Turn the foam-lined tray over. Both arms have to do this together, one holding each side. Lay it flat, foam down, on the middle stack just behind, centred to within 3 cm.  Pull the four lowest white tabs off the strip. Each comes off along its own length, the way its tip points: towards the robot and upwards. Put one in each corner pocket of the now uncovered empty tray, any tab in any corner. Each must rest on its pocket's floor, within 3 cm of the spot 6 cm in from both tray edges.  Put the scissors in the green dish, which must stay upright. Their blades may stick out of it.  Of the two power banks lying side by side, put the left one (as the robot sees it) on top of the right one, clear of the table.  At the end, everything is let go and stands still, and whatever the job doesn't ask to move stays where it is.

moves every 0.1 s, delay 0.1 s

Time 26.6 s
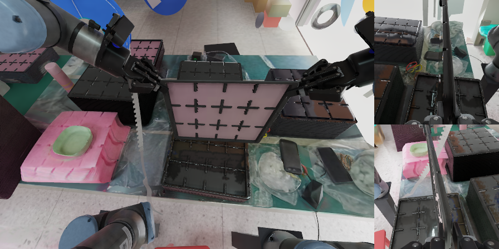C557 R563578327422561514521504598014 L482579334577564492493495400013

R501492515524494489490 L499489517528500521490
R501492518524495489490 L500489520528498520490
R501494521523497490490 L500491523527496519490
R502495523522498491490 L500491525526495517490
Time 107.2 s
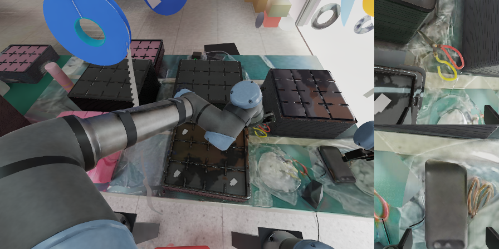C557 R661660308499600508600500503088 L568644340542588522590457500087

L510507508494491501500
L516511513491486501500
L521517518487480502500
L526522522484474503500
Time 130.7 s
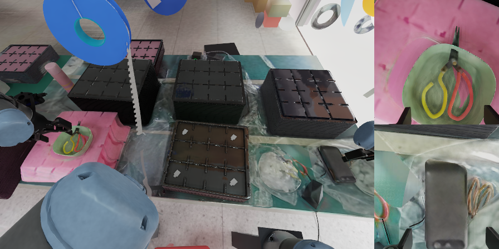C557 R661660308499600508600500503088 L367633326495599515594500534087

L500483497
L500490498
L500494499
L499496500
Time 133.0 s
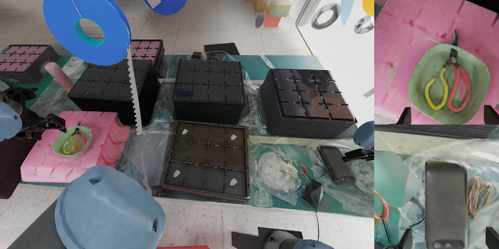C557 R661660308499600508600500503088 L367627325494599515594500534087

hold
hold
hold
hold
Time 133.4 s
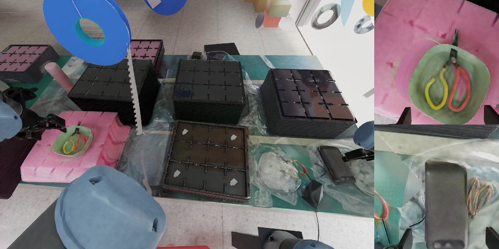C557 R661660308499600508600500503088 L367627325494599515594500534087

done
